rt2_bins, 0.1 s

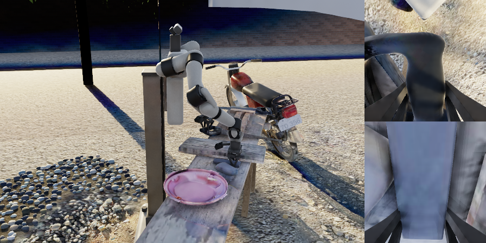R 354 -242 14, 0 1 -100, 30 95 1, 46. L 234 255 21, 0 0 -100, -73 68 0, 40. Base. Camera 75 -1857 845, 0 94 -34, 100 0 0

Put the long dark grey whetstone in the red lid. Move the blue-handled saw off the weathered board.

0 128 128 128 127 128 127 184 128 128 128 128 128 128 255 128 128 128
